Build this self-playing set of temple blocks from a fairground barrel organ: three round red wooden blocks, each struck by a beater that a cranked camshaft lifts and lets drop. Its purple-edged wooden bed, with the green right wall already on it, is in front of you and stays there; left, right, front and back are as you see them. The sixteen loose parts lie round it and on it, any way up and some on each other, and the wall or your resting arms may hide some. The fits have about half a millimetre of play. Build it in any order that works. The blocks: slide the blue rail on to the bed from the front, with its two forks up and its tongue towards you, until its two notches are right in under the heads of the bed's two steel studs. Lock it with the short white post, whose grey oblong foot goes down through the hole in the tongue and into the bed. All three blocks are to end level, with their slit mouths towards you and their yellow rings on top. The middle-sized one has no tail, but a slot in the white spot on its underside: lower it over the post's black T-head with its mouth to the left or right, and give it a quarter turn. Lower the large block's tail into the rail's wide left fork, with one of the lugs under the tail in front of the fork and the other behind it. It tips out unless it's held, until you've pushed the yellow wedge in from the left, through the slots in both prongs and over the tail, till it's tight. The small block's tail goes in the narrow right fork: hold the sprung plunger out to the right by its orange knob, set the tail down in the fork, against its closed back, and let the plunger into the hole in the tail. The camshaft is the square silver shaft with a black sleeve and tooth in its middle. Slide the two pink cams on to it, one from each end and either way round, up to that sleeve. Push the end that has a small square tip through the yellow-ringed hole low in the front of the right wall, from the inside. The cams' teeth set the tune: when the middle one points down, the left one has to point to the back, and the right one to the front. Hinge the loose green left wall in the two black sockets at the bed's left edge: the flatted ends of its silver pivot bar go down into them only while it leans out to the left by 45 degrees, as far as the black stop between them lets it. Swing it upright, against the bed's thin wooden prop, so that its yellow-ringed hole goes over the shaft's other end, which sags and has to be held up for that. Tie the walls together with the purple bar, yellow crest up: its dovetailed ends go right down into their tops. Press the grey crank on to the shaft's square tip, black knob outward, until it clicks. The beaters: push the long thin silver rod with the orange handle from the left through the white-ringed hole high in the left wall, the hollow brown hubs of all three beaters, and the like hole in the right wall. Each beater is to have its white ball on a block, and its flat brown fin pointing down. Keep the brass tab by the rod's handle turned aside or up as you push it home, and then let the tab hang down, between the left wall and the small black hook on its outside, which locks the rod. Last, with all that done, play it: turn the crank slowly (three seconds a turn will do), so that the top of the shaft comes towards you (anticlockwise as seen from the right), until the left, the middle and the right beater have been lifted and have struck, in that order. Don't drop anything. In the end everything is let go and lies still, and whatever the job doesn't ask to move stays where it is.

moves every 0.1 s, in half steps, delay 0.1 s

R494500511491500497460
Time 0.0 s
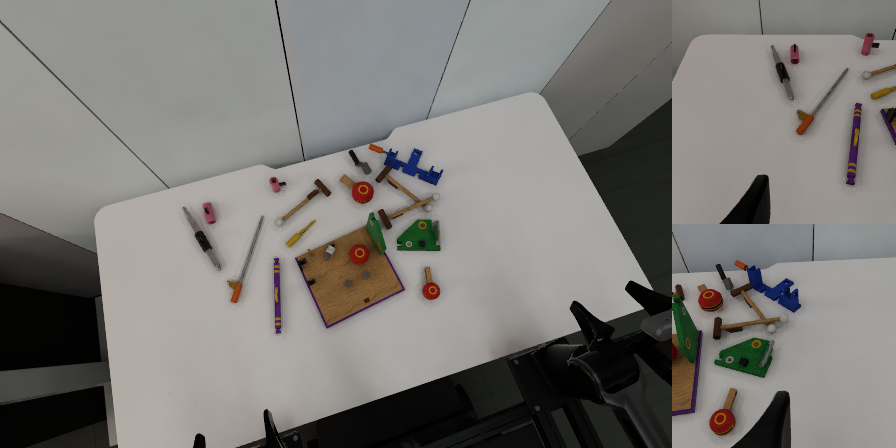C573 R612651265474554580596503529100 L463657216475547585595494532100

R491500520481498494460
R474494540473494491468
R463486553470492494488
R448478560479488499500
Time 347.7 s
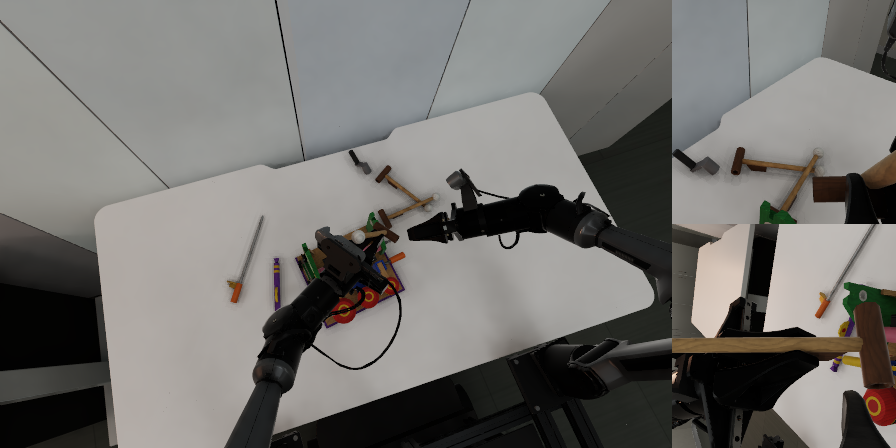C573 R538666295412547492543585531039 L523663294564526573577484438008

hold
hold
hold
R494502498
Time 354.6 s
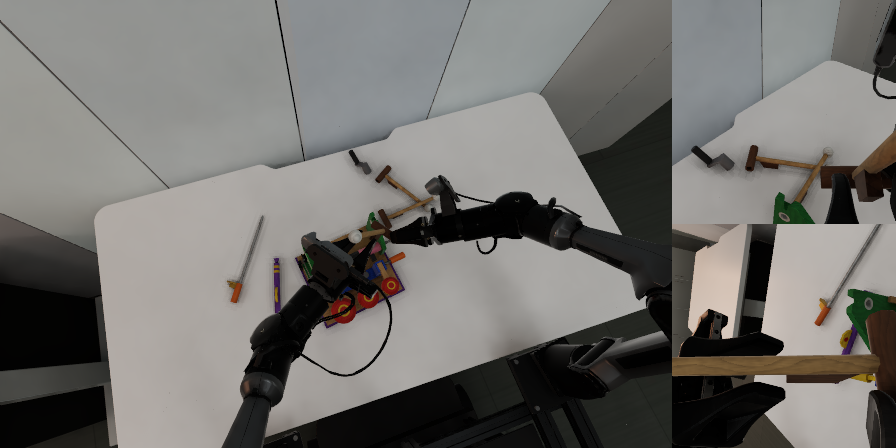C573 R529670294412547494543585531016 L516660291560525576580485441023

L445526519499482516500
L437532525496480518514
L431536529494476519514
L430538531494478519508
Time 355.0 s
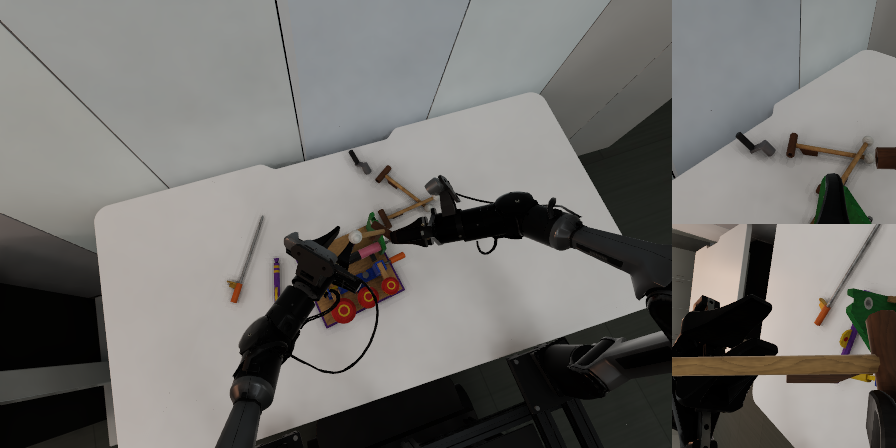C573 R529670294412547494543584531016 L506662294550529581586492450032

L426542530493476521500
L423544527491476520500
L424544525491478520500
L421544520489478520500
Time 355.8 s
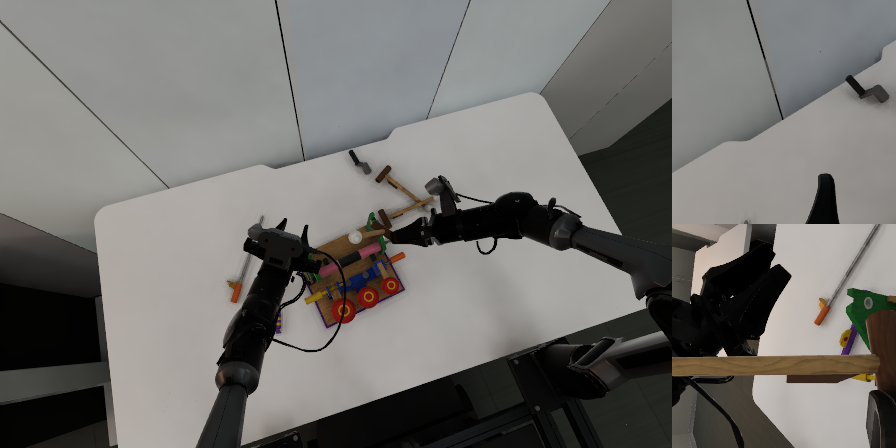C573 R529671294412547494543584531016 L481674302520545587596510473036

L422554499481482519500
L424554493479482518500
L424556489477484518500
L427556486476484515500
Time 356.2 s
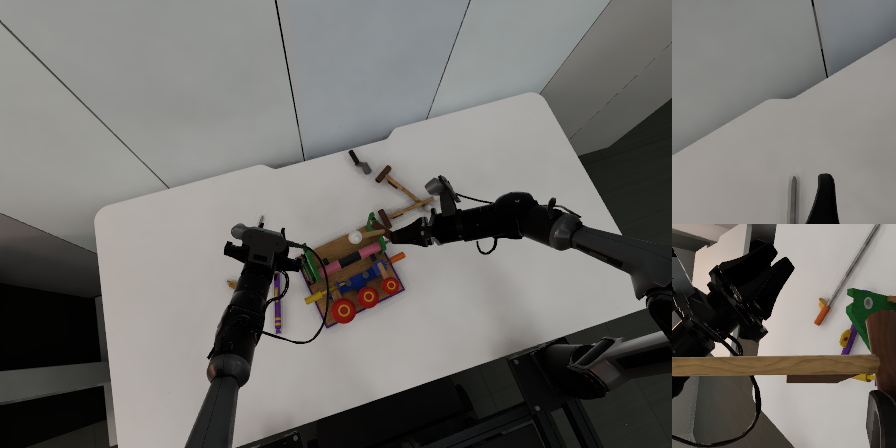C573 R529671294412547494543584531016 L468681302506555584597518481036

L429558480474484514500
L431560474472486514500
L436560472471488511500
L439562467470490509500
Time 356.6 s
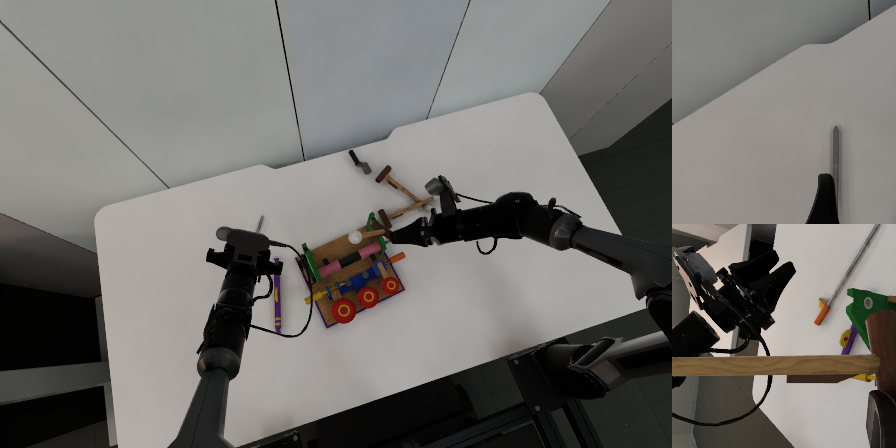C573 R529671294412547494543584531016 L455689298494565576596524487036

L440564460468490508500
L446560460468492508500
L450562454465494505500
L454564448464496500500
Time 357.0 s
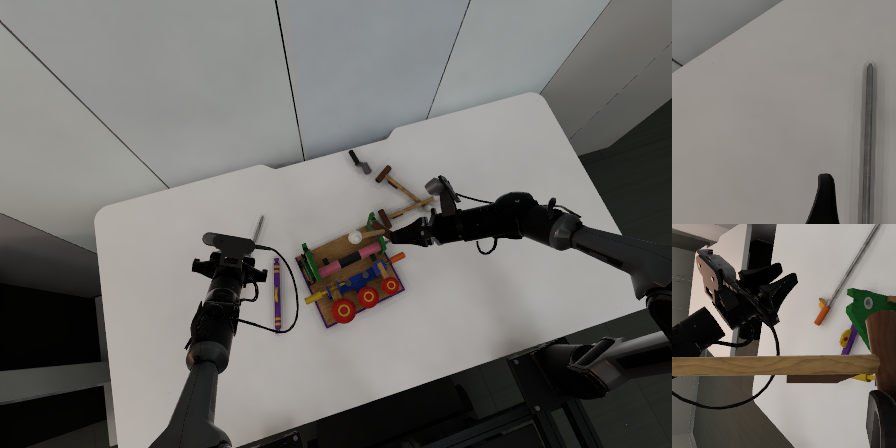C573 R529671294412547494543584531016 L445698292486576564596526490036

L462560449466500499500
L471560444465500492500
L476562441464500488500
L484552448468502489500
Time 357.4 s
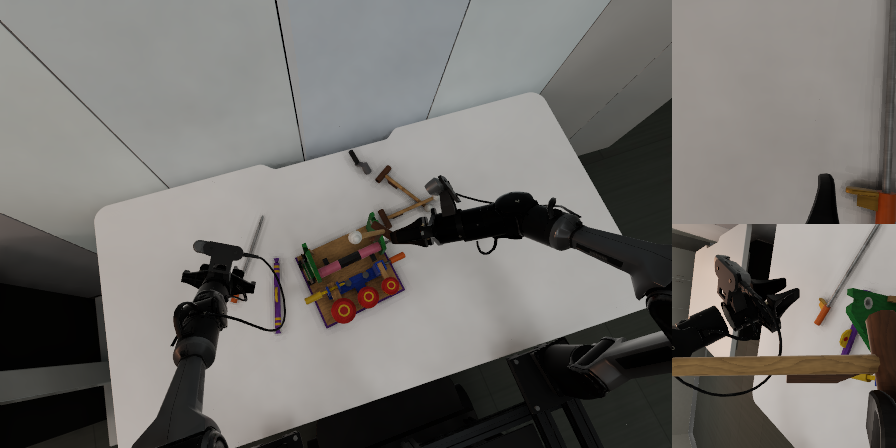C573 R529671294412547494543584531016 L438706284486586549596523487036

L494548449471504486500
L499542453474506485500
L502538456476508483500
L504534463479506487500
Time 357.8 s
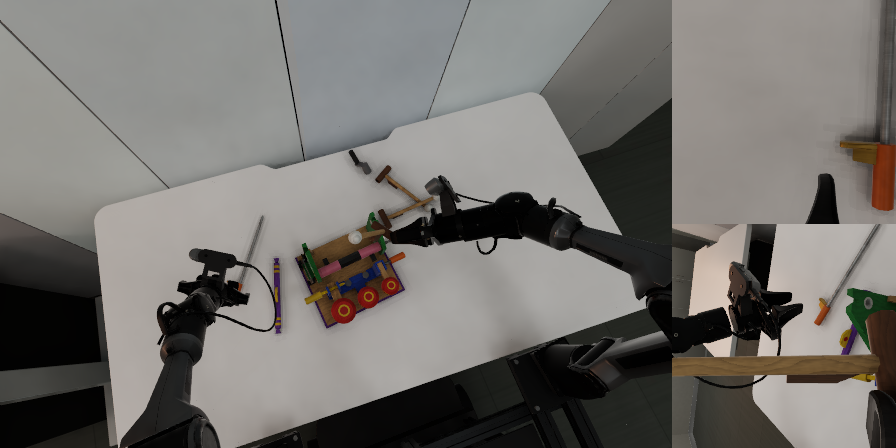C573 R529671294412547494543584531016 L437712277493593536597514482036

L509528467484506486500
L512524472486504487500
L513520475488506485500
L512520477488506485500
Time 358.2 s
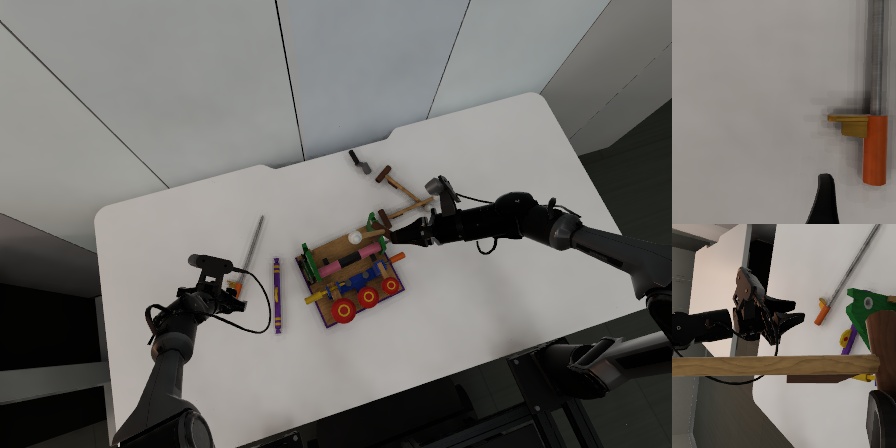C573 R529671294412547494543584531016 L437715273500596529598506479036

L512518477489506488500
L512518477489506488500
L512518477489504488500
L510514482492504491500
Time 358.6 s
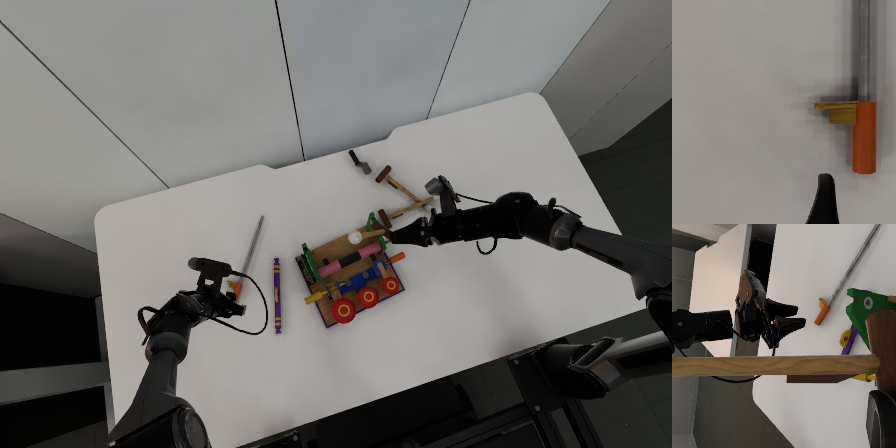C573 R529671294412547494543584531016 L437717270506596525597500477036

L508510488494502494500
L508508490495502496500
L507510492
L507510492
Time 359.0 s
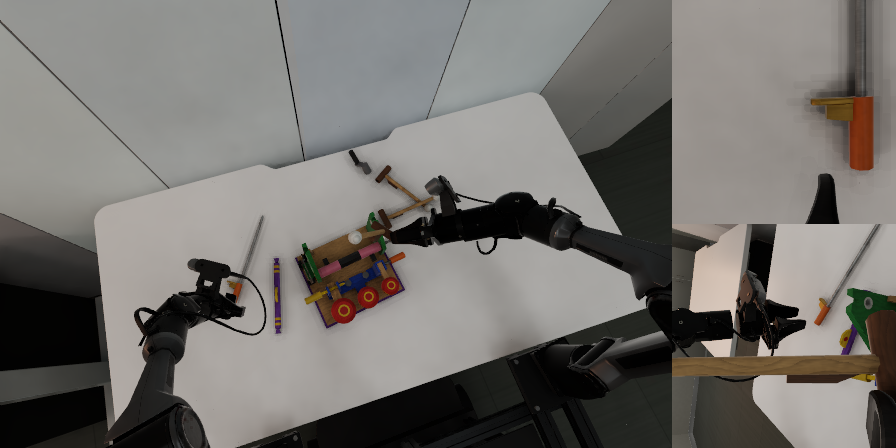C573 R529671294412547494543584531016 L438717269508597525597498477036

L507510492
L506506494
L504504495
L503502497
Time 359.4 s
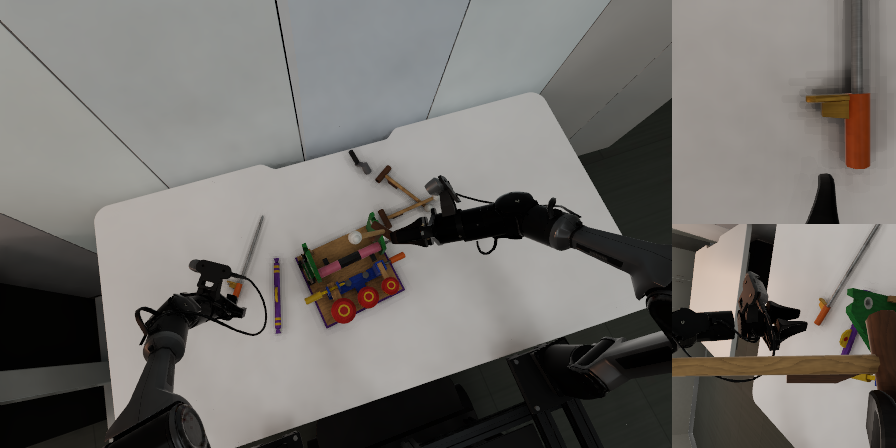C573 R529671294412547494543584531016 L438718269509597523597496476036

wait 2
L502506501
L502512501
L504514501
L503516503501500498500
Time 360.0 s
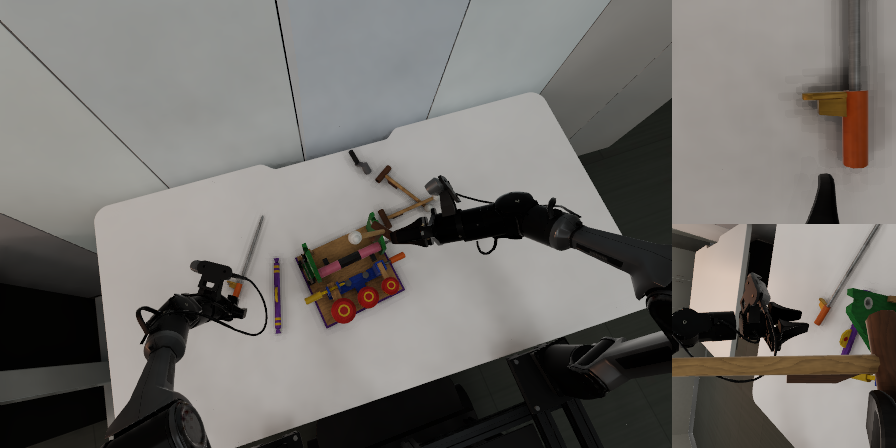C573 R529671294412547494543584531016 L439719268510597522597495476036

L504516506
L502516505
L500514506
L500516506
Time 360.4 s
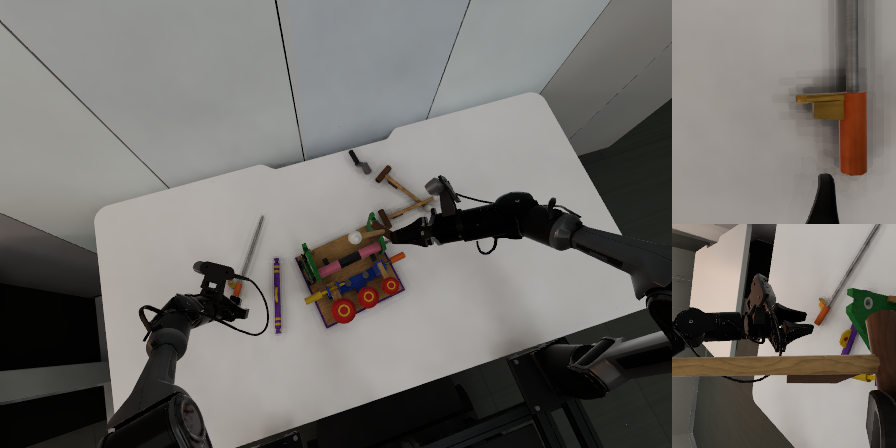C573 R529671294412547494543584531016 L439722268512597521597493476036

L502516507
L502516507
L504516508
L502516507
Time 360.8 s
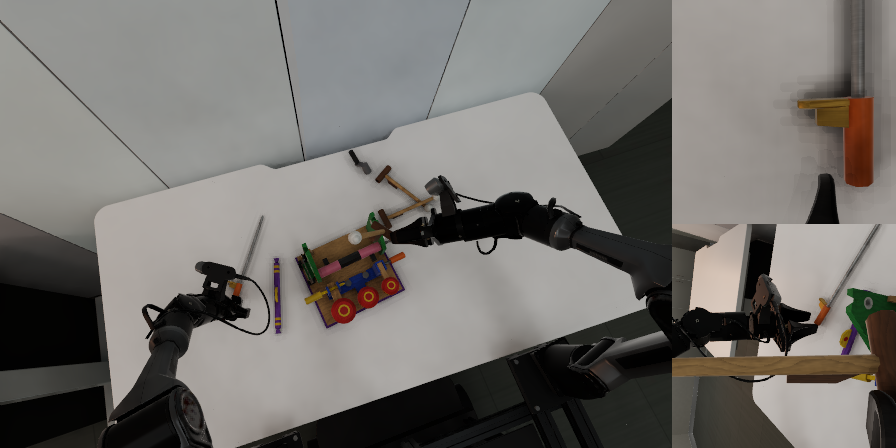C573 R529671294412547494543584531016 L440725269512597521597493476036

L501516509
L501516509
L501514511
L501508511
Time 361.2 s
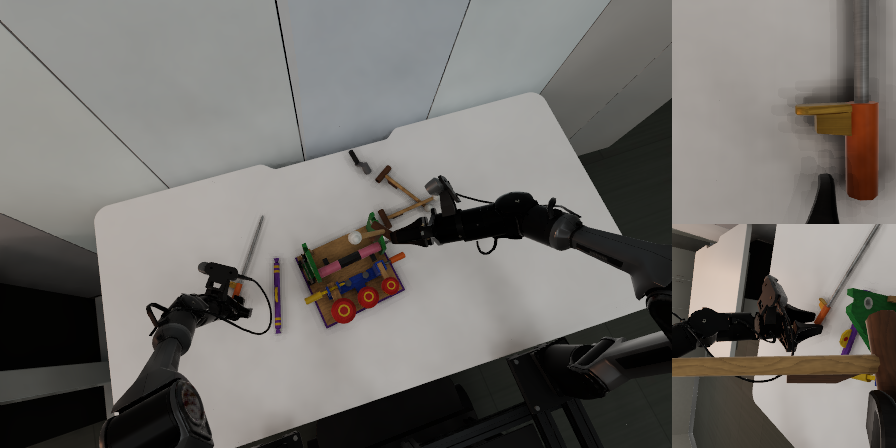C573 R529671294412547494543584531016 L440728269512597521597493476036

L499504510
L497500509
L497498508
L497496508
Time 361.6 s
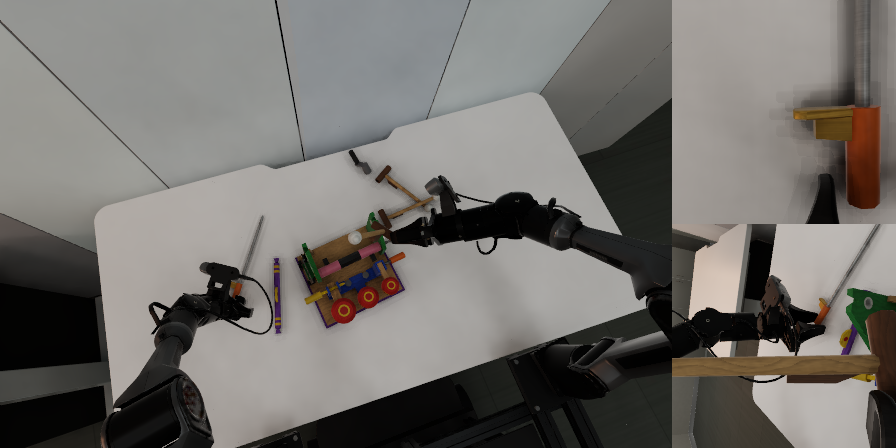C573 R529671294412547494543584531016 L440729269512597521597493476036

L497498508
L498498506
L498498506
hold
